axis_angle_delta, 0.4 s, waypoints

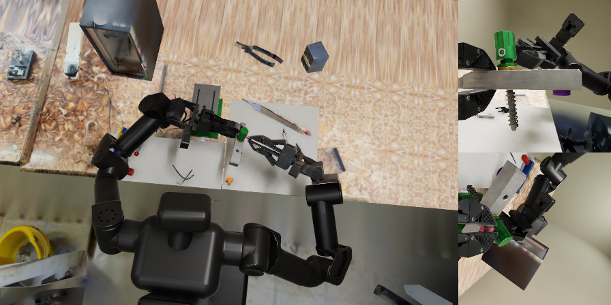R 383 -181 237, 36 93 -5, 81 -28 52, 9. L 421 -133 194, -13 -97 -20, -19 22 -96, 26. Camera -20 -146 1445, 28 3 -96, 13 -99 0

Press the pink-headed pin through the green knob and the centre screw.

right position: 0.1 0.1 0.1; rotation: 0.29 0.95 0.13 6.6; gripper: 0.0
left position: 0.0 0.0 0.0; rotation: -0.52 -0.13 -0.84 0.1; gripper: 0.0
